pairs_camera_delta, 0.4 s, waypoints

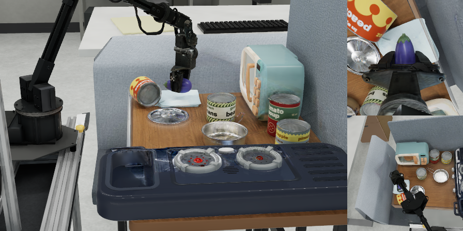R 16 -80 1267, -3 92 39, 40 -35 85, 37. Camera 468, 0 -92 -39

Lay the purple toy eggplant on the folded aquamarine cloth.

position x=+2 y=+18 z=+12 rotation rx=+0.4 ry=-0.9 rz=-1.0 grip=-8
